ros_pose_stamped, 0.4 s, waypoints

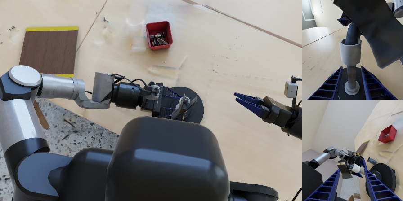R 307 -241 220, 33 94 3, 52 -16 -84, 55. L 280 -85 113, -1 -100 -8, -100 1 1, 43. Camera 92 -1 983, 21 3 -98, 14 -99 0
right_pose: {position: {x: 0.3068, y: -0.2411, z: 0.2204}, orientation: {x: -0.691, y: -0.082, z: -0.318, w: 0.644}}
right_gripper: {position: 0.0554}
left_pose: {position: {x: 0.2796, y: -0.0855, z: 0.1129}, orientation: {x: 0.519, y: -0.522, z: 0.474, w: 0.483}}
left_gripper: {position: 0.0428}

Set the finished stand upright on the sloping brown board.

right_pose: {position: {x: 0.3069, y: -0.2412, z: 0.2205}, orientation: {x: -0.691, y: -0.082, z: -0.318, w: 0.643}}
right_gripper: {position: 0.0561}
left_pose: {position: {x: 0.2813, y: -0.0892, z: 0.1131}, orientation: {x: 0.519, y: -0.521, z: 0.478, w: 0.480}}
left_gripper: {position: 0.0000}
